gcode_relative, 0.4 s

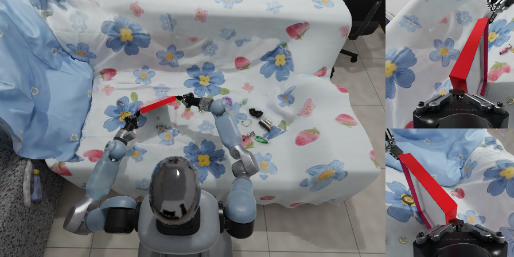R 728 74 213, 43 87 -24, 81 -25 53, 0. L 622 274 219, 95 -23 -22, -32 -58 -75, 0. Camera -137 -48 1365, 49 1 -87, 1 -100 0

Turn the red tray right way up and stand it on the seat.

T1 G91 G1 X11.7 Y6.4 Z6.7 A0.5 B-0.8 C-0.3 S0.0
T2 G91 G1 X11.4 Y6.9 Z5.2 A1.2 B-1.7 C0.0 S0.0
